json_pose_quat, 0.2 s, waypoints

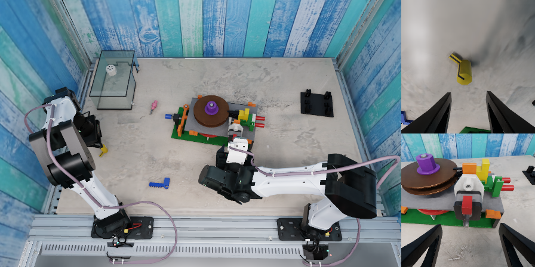R 231 -64 133, 93 -10 -37, -10 -99 0, 68. L 287 422 74, 5 -14 -99, 97 25 1, 40. Camera -177 29 949, 49 2 -87, 2 -100 -2
{"right": {"position": [0.231, -0.064, 0.133], "rotation": [0.028, 0.826, -0.043, 0.562], "gripper": 0.068}, "left": {"position": [0.287, 0.422, 0.074], "rotation": [0.063, 0.610, 0.789, -0.040], "gripper": 0.040}}

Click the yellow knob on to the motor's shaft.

{"right": {"rotation": [0.026, 0.826, -0.043, 0.561]}, "left": {"position": [0.284, 0.425, 0.071], "rotation": [0.054, 0.606, 0.793, -0.040], "gripper": 0.041}}
